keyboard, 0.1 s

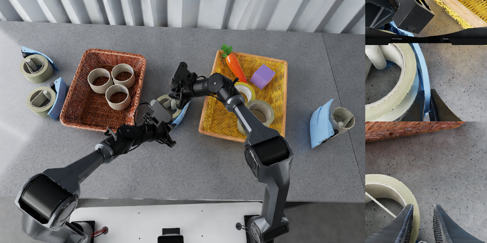R -1 807 467, -65 72 26, 36 -1 93, 20. L -6 824 346, 57 66 49, 67 -2 -74, 5. Camera 868, 4 92 40, 100 -4 0

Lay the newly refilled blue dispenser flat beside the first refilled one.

R> d4 r8 s1 x1 L> x5
